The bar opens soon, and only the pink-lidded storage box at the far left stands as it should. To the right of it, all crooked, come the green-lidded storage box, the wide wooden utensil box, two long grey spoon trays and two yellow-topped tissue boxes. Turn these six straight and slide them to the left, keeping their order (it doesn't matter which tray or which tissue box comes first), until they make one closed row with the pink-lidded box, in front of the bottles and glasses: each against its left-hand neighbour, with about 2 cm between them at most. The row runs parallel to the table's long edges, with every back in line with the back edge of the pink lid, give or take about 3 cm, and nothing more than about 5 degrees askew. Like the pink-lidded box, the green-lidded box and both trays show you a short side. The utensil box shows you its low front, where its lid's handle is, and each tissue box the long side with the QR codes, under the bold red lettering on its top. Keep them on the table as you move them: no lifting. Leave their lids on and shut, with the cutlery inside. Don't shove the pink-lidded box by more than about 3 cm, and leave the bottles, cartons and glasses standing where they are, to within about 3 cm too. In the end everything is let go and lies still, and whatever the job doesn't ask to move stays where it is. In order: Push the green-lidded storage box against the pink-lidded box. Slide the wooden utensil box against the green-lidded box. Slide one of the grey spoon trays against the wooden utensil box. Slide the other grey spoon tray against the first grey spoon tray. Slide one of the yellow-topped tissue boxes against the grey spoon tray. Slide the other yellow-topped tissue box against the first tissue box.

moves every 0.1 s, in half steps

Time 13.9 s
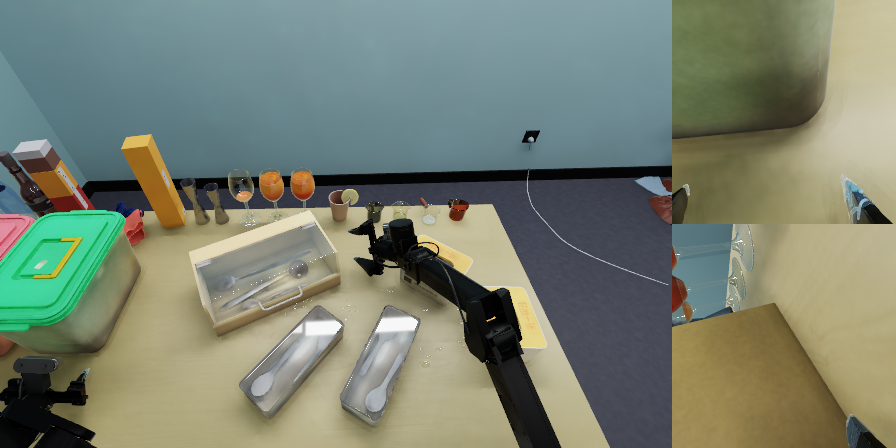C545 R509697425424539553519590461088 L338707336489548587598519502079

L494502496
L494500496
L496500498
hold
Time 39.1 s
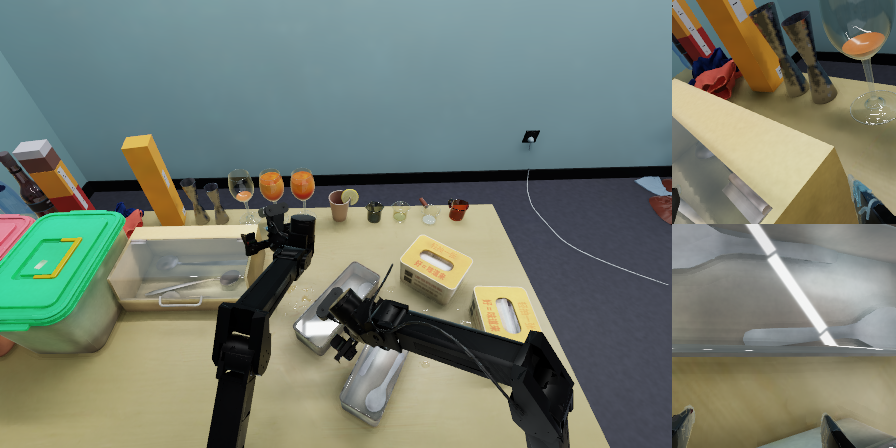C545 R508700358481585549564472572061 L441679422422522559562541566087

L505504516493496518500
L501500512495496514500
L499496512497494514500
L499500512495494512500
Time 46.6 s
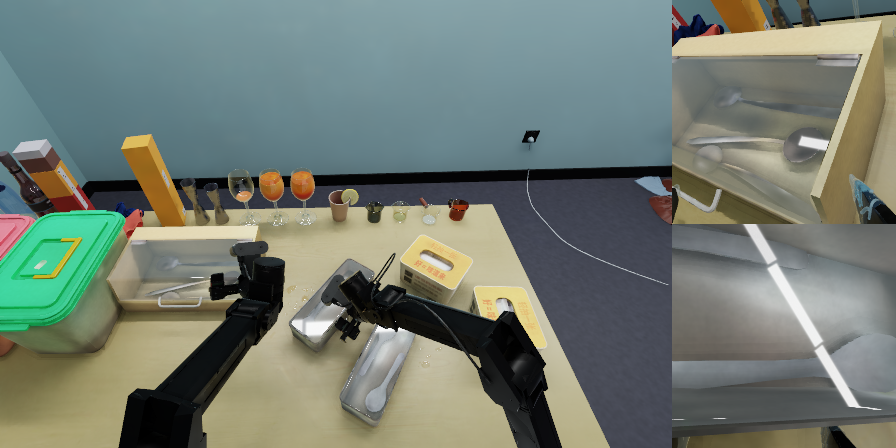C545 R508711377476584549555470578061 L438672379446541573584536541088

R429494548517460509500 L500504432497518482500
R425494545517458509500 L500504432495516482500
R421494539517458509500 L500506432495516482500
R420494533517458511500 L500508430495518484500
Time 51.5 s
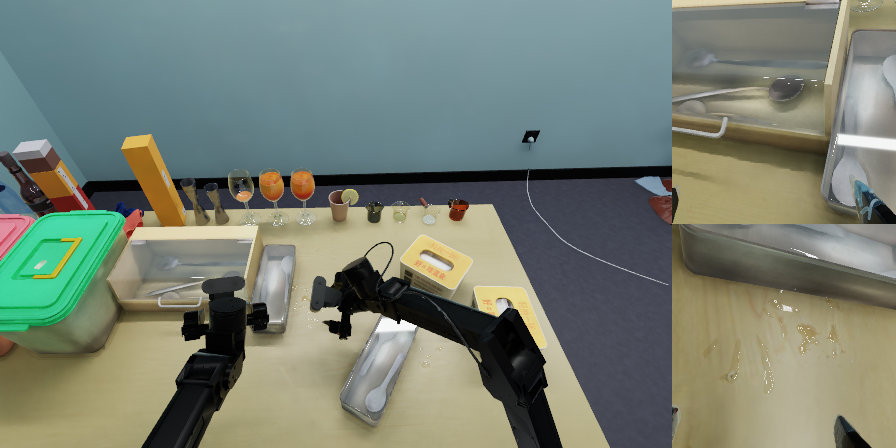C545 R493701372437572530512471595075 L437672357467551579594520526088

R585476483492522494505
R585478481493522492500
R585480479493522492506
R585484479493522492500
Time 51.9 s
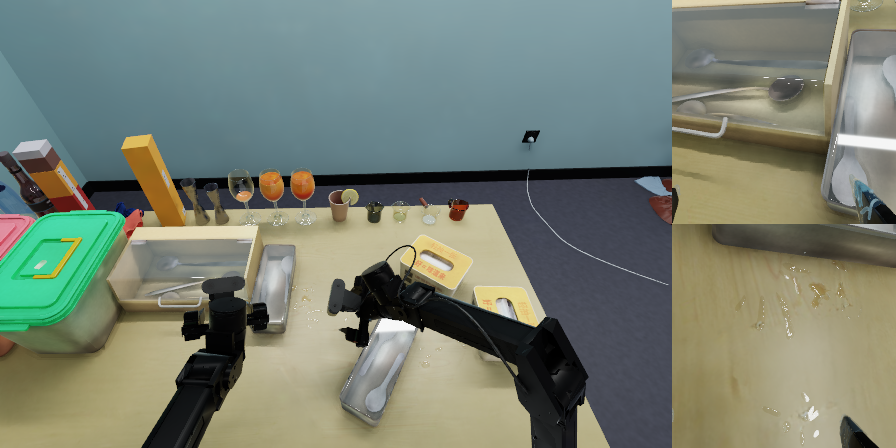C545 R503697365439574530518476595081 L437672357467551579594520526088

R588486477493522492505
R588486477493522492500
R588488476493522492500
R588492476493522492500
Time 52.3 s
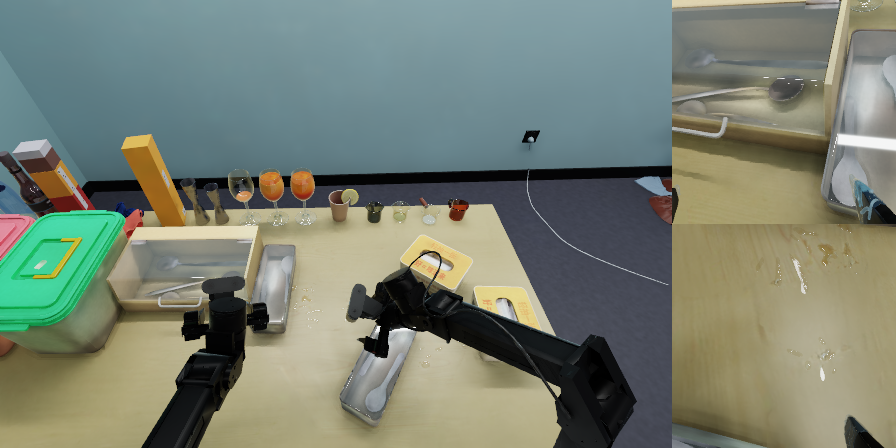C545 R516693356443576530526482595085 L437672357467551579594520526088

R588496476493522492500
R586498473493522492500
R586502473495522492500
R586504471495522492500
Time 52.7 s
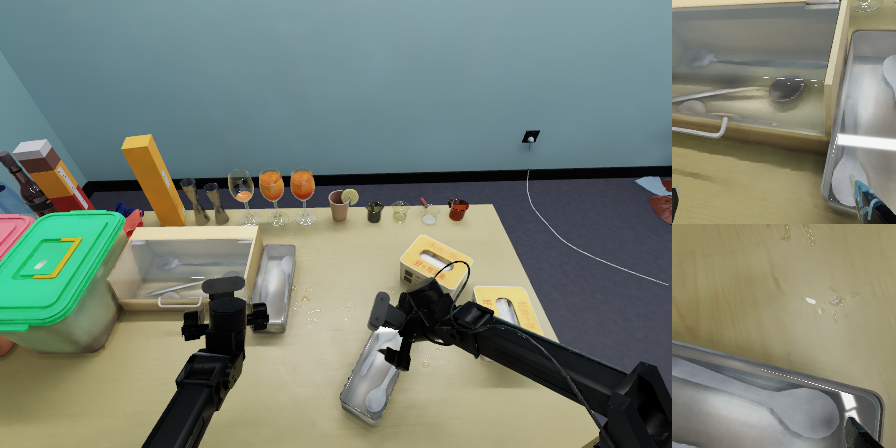C545 R528692349446578531534486593085 L437672357467551579594520526088

R563504488497518492500
R559508492497516492500
R561514490497518490500
R561514486497518490500
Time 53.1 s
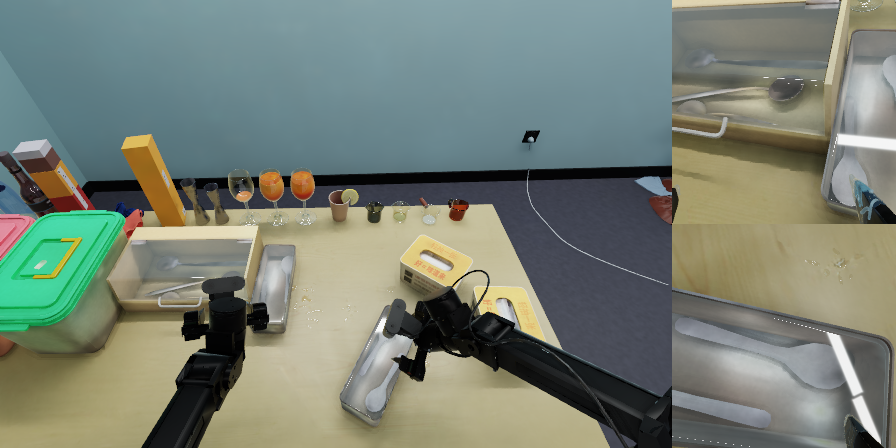C545 R535693345448579532538488592085 L437672357467551579594520526088

R546510497499514492500
R542512501499512492500
R540512501499512492500
R538512498499512492500
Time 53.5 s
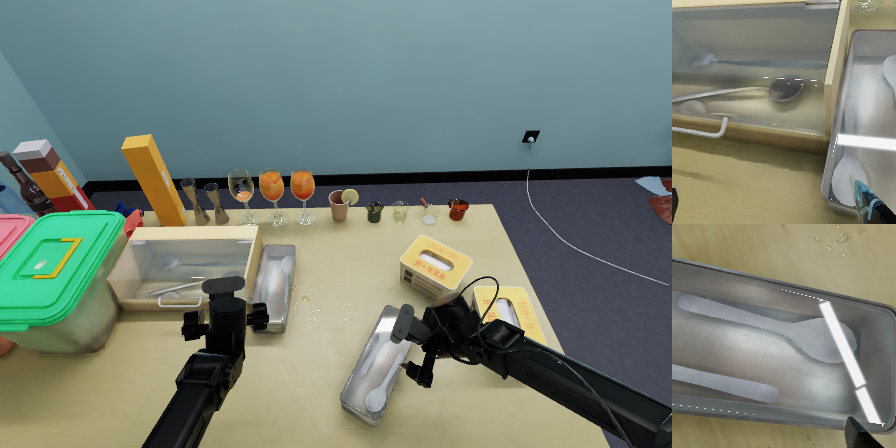C545 R539695342450580532542490590085 L437672357467551579594520526088

R536510500499512492500
R536512502501512492500
R536512502501512492500
R534510504501514492500
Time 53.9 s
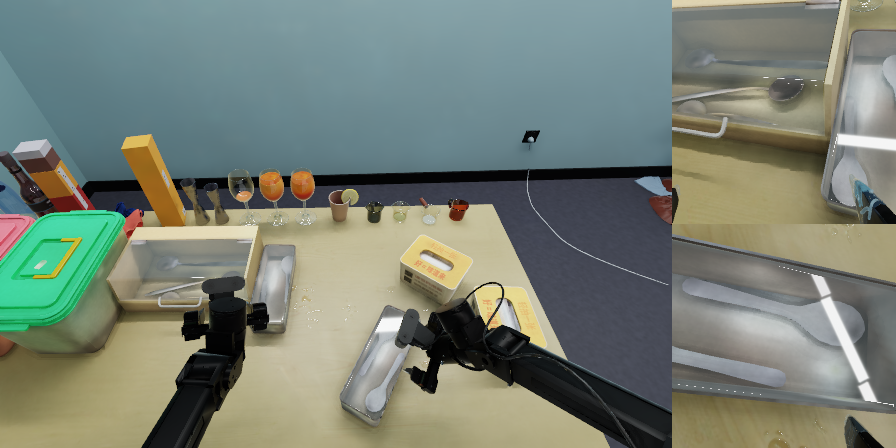C545 R542697340451581532543490590085 L437672357467551579594520526088

R532508506501512492500
R529506510501512492500
R525504512501510492500
R523502511503510492500
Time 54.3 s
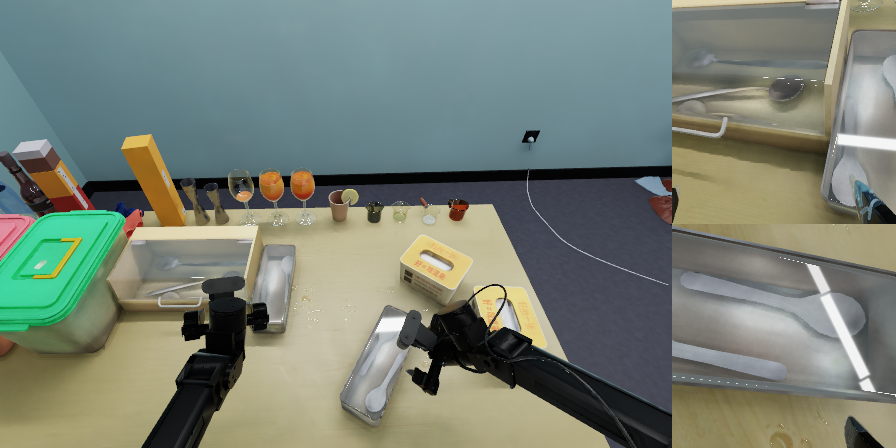C545 R543697339451581533545491589085 L437672357467551579594520526088

R523502511503508492500
R523502511503508492500
R521502511501508492500
R516502507500506494500
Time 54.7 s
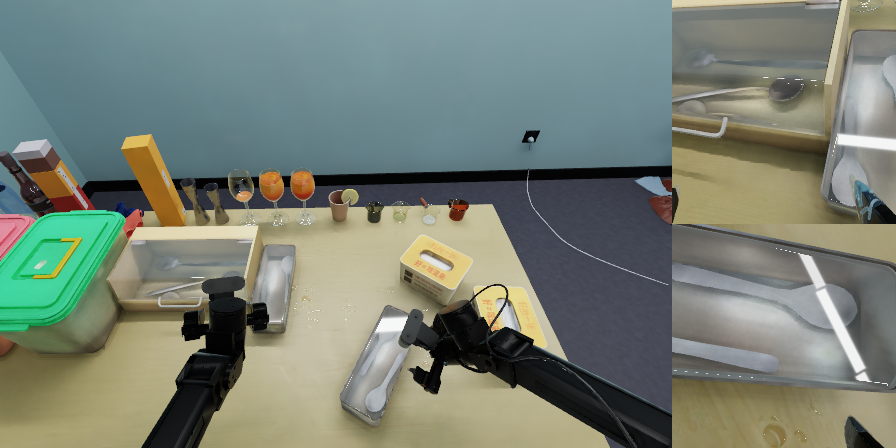C545 R544697340454582535547489588085 L437672357467551579594520526088

R510500505
R506500502
hold
hold
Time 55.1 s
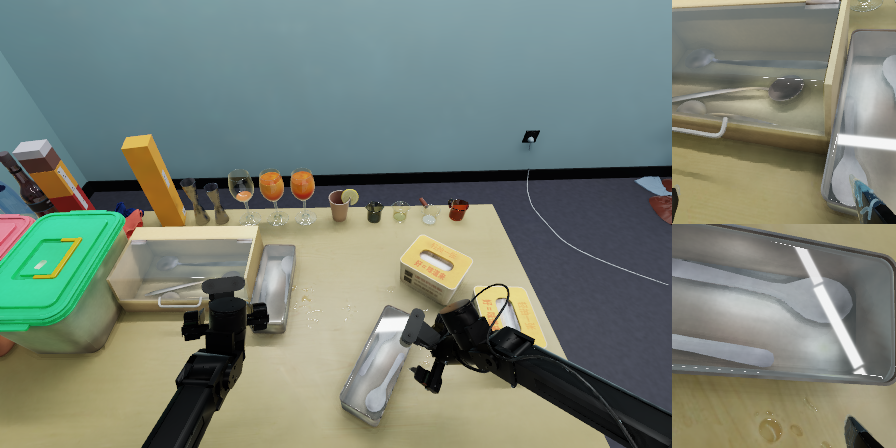C545 R545698340455582535548489587085 L437672357467551580594520526088

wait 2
R496518496
R495536492
R488550493498500502500
R480554495
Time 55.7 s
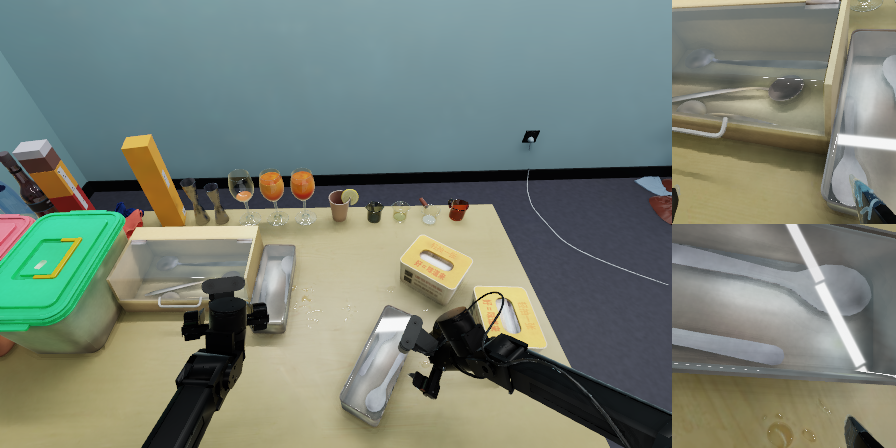C545 R545703339456583535548489587085 L437672357467551580594520526088

R472536504
R467520510
R458506525502494504500
R450500537502488504500
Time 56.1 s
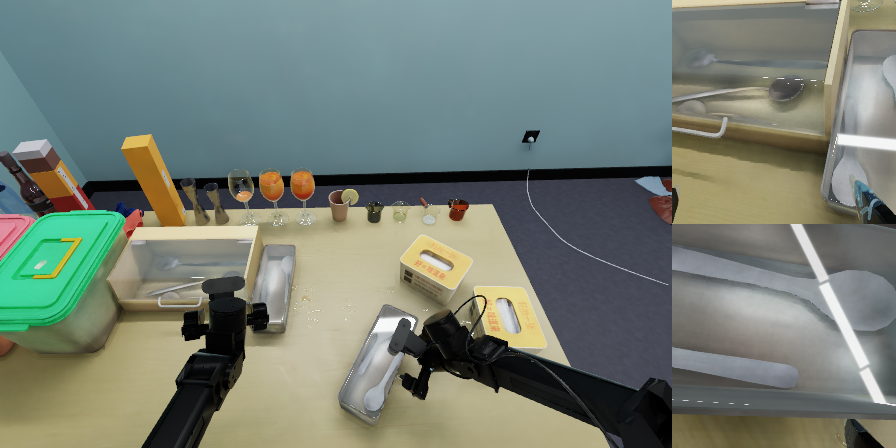C545 R539709342455583533546490588085 L437672357467551580594520526088

R437496542502482504500
R431494540502480504500
R430496536502478504500
R430498532500478504500
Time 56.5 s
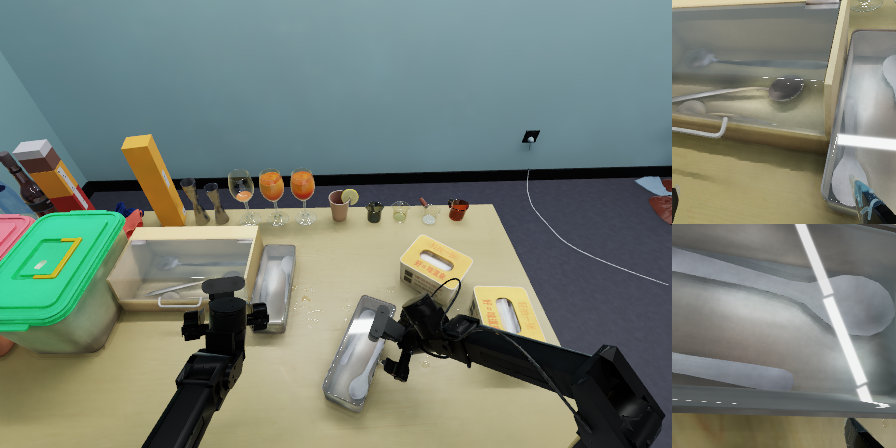C545 R528708350452583529537489592085 L437672357467551580594520526088

R428500528500478504500
R428500526500476504500
R426500523498476502500
R427502519498476502500
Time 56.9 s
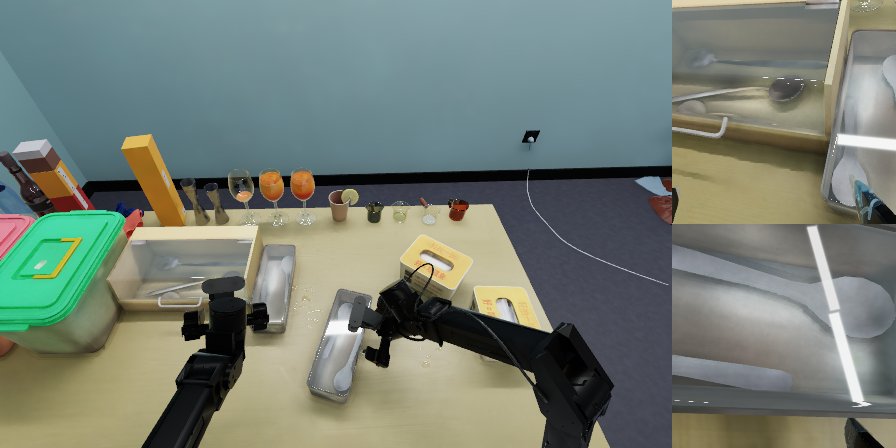C545 R516708357449583523526489596085 L437672357467551580594520526088

R427502517498476502500
R427502513498476504500
R427502511498476504500
R427502509498476504500
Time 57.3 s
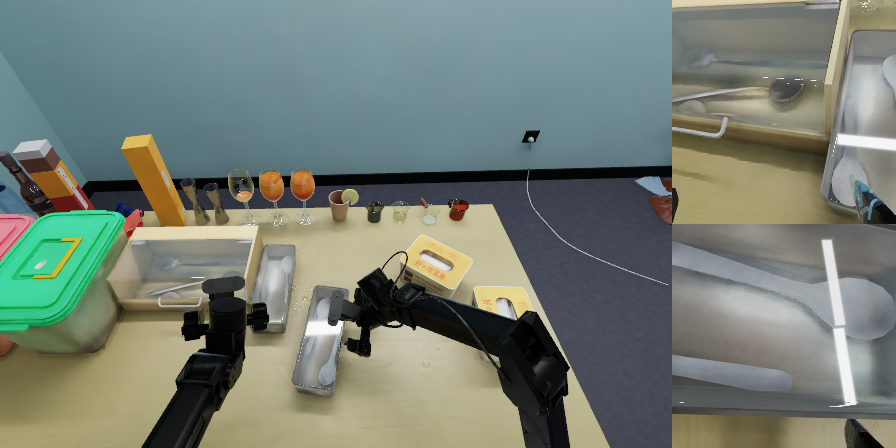C545 R504709362446583517514489598085 L437672357467551580594520526088

R434502504498478502500 L513510485496502496500
R442502500496480502500 L526520472493506492500
R454502497496484502500 L539534456487508487491
R462502494496486504500 L545544449481510485491
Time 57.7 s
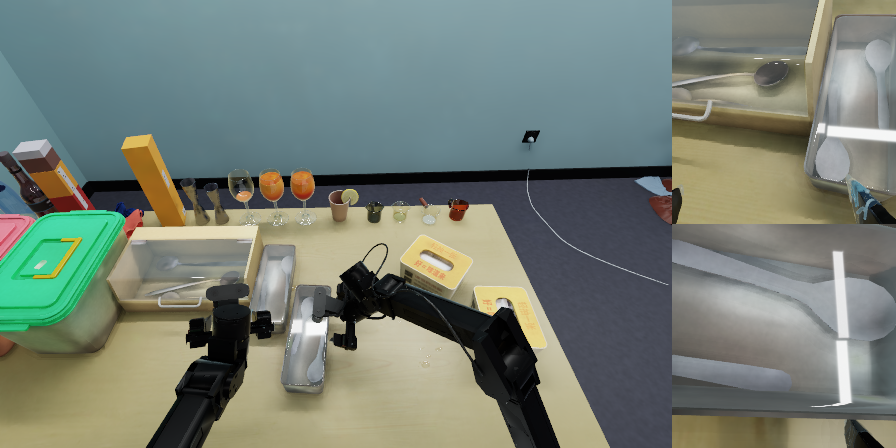C545 R495709364446583512505489599085 L442675352473556579596516522083

R497500492496494502500 L548548445481512483486
R525496492496498502500 L548548443481510483490
R550486501496504498500 L548546443481510483486
R559472514498510498500 L548546443481510483491
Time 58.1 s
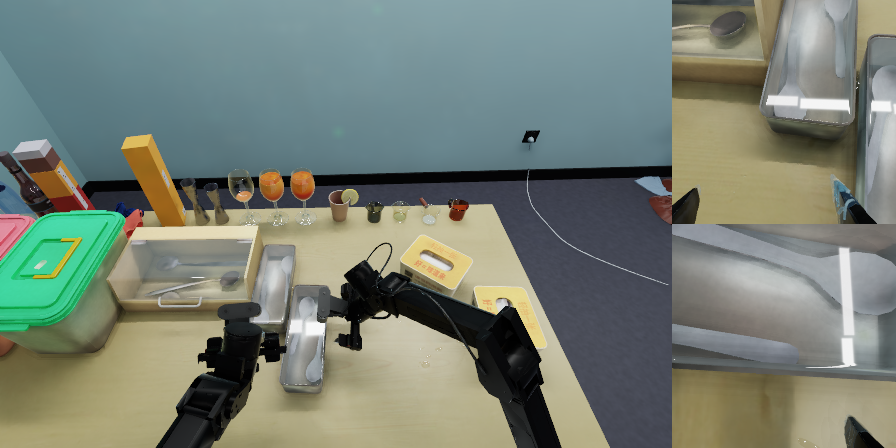C545 R498709364447584510505491600085 L450681344483564575599509514067

R563470518498512496494 L546546441481510483487
R563474514496512494494 L546546441479510483491
R563476512496512494489 L546546441479510483494
R565476512496512494492 L546546441479512485500
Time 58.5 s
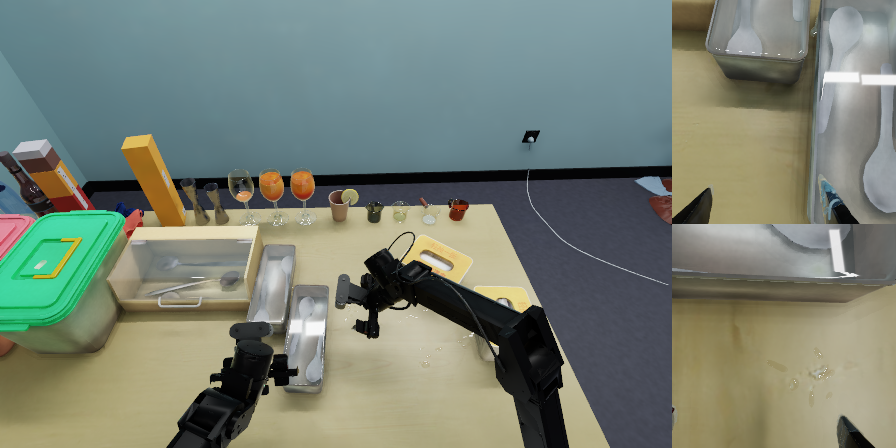C545 R512703369450586514515492599076 L460689333498574568600498505054

R542484505496506496495 L527532460487506491500
R536488502496506496491 L522528465487504491500
R536486504498506496492 L524526465487504491500
R538482506500506496500 L526530462487506491500
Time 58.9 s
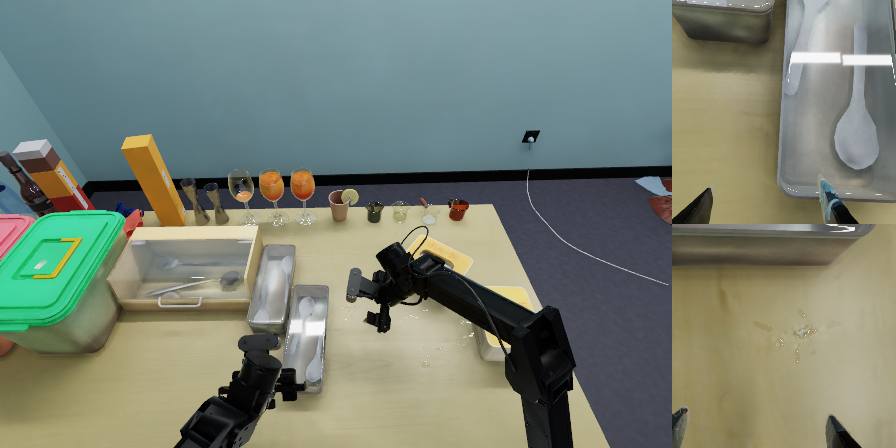C545 R519700370453587516519493598066 L465693327505578562600492501054

R526488504 L514522471490504493500
R522494501498502498492 L511520477490504495500
R518494499498502498493 L511518479490504495500
R518490499 L511520477490504497500
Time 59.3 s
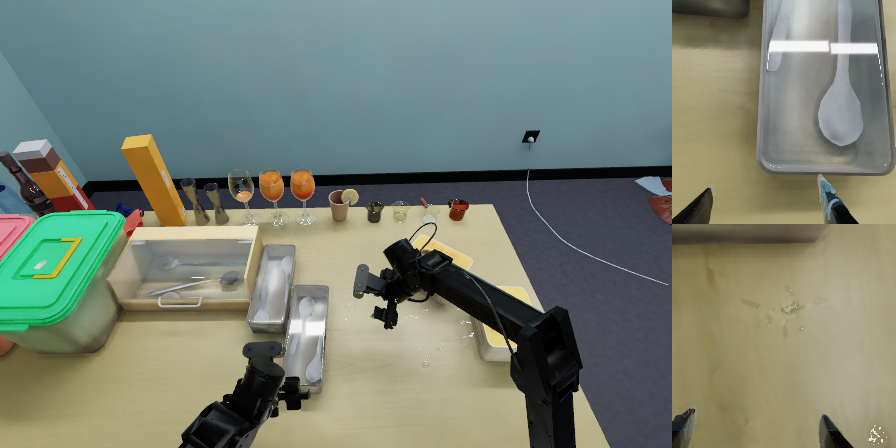C545 R523699371455588516522493597059 L468695324510580560599489499054

R516490501500502498500 L509518479492502497500
R514492501500502498500 L509516481492502497500
R514492501498502498500 L507516482492502497500
R514488501500502500500 L507516480492502497500
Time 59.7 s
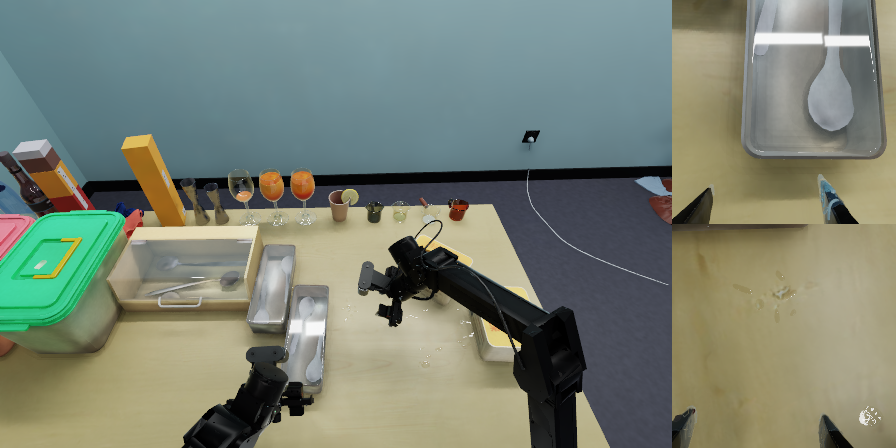C545 R526698372457589517524493597059 L470697321513581557599486497054

R512490501 L505516480494502498500
R508494499 L503512486
R504498496 L499510492
R500498496 L498506494
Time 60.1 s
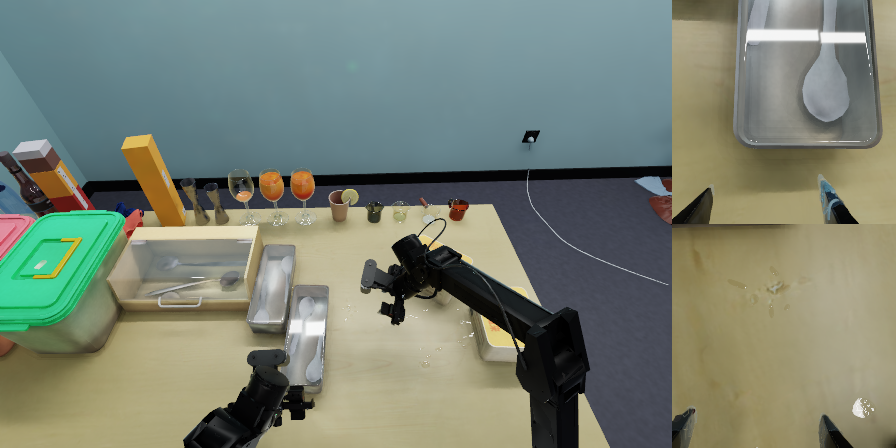C545 R528697373457588518525493597059 L471698320514581556599485497054

R500498496 L498506494
R500498496 L498506494
R498498496 L498506494
R498498496 L498506494
L498504496
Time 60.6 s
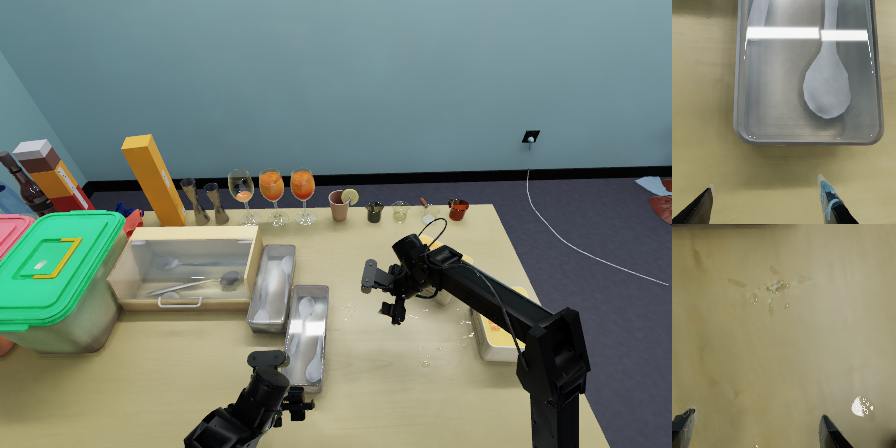C545 R528696373457588518524493597059 L471699319514582555599485497054

L498504498
hold
hold
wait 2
L514514503494500502500
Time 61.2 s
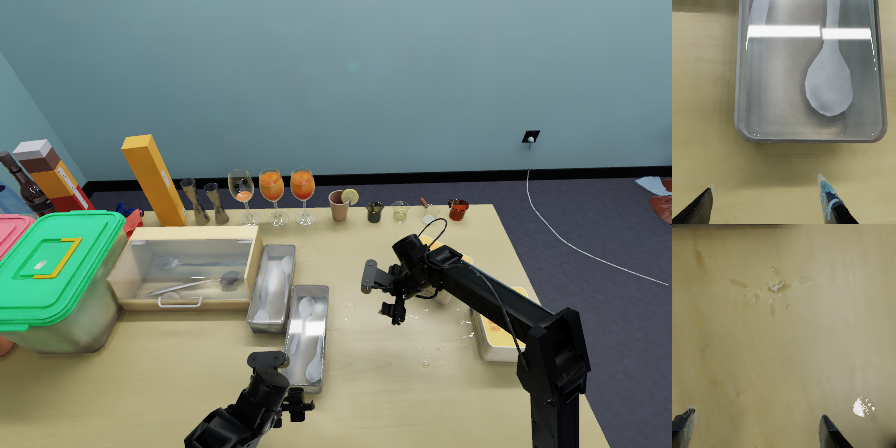C545 R528696373456588517524493597059 L471700319514583554599485497054

L526530504490502501500
L535536512486504501500
L539534520486504501500
L534522530492502499500
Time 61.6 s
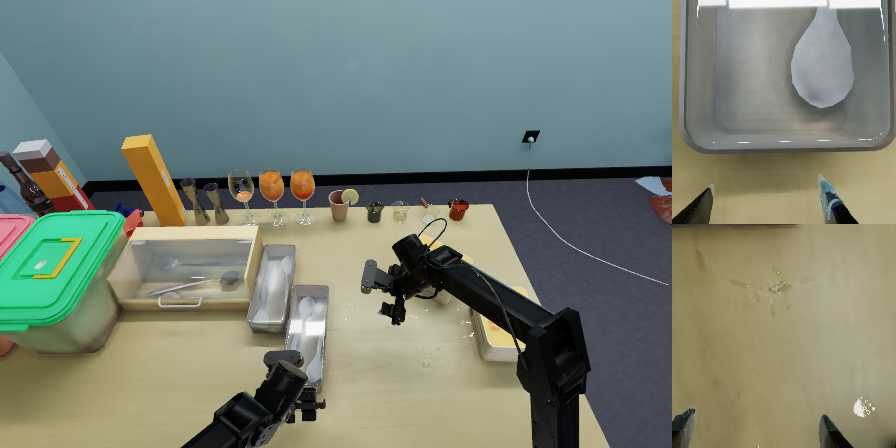C545 R528696372456588517524493597059 L476708320512589544599488496054

L526506538
L517496553504498496500
L512494567504498496500
R520494505498506498500 L509490579506498498500
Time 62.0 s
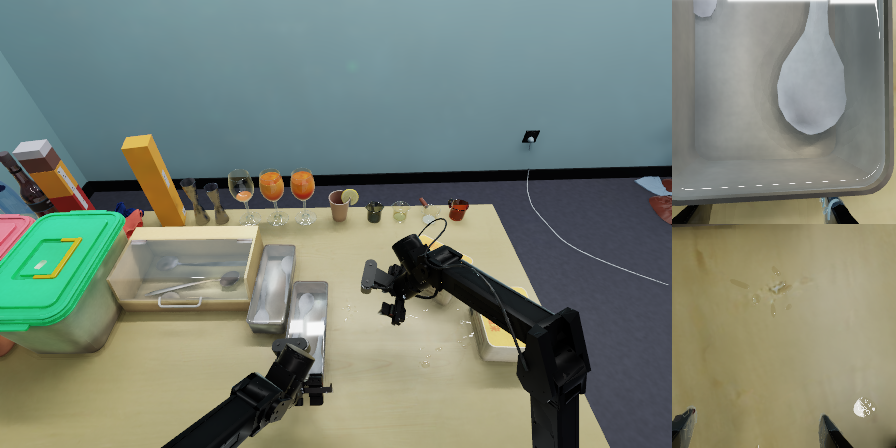C545 R528696372457588517524493597059 L478709329512590542599487498054

R537490510498510496500 L509486587508496499500
R559482518498514494493 L509488587508498499500
R571478523499516492493 L507488587508498499500
R577478523501518492490 L505488584506498498500
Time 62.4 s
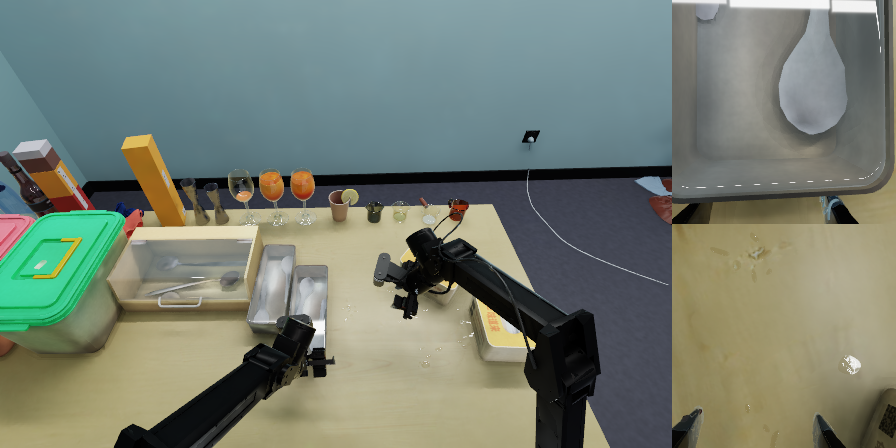C545 R538693375460590519532494595051 L479709343511589543599487501054

R575480523501516492493 L503488584506498498500
R575480523499516492490 L499490576506500500500
R577482521499516490493 L500490570506500500500
R577484519499516490490 L500490556506500500500
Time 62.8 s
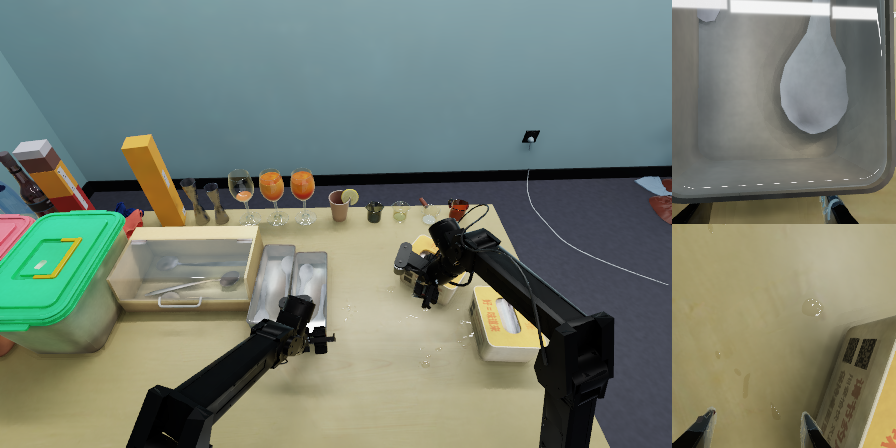C545 R551689378465591521541494591039 L479709355511589544599487502054

R577486521499516490493 L499490546506500498500
R577486521499518490492 L495488512
R579490521499518490495 L493486488506502500500
R579496521499516490500 L480476475508500503500
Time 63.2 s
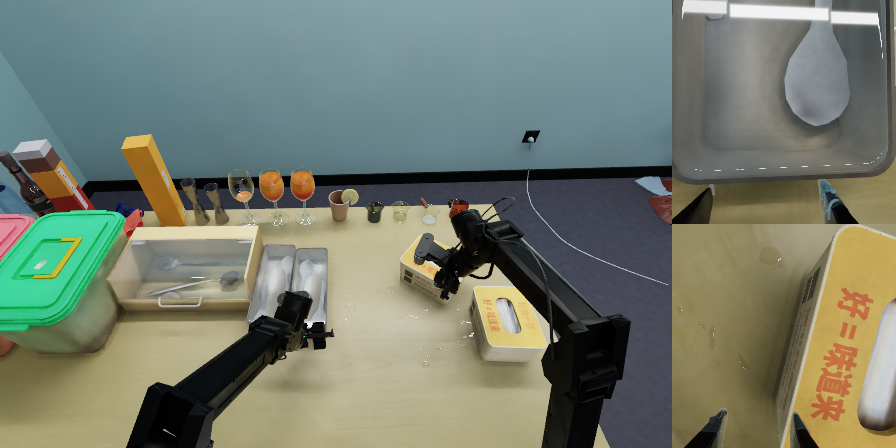C545 R564686382471593524550493586030 L478708355511589545599486502054

R579498521499516492500 L468468474512500505500
R549504513496510494500 L475476484510500505500
R543508513496510494500 L475478488508500504500
R543508513496510494500 L473480486508500503500
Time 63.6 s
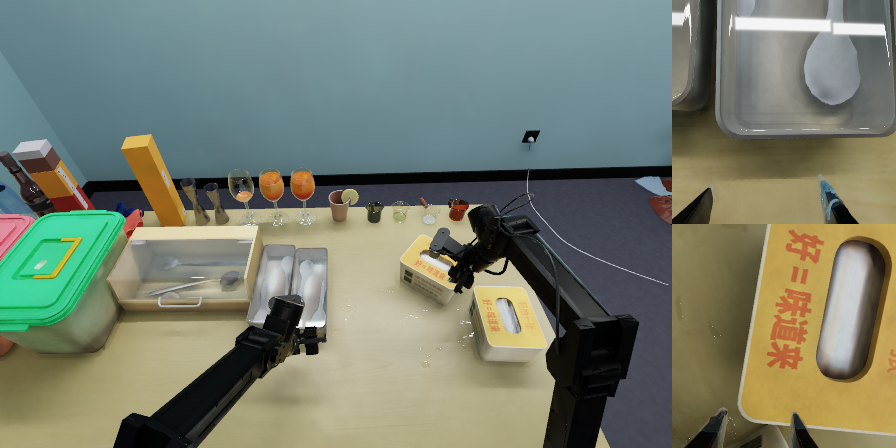C545 R574685385475593525556492583030 L474703352510586550599488502054

R549508515499510492500 L471476486510498503500
R539508511499508492500 L483484491506500502500
R529510510498506494500 L486486493506500504500
R525510510498506496500 L484488493506500504500
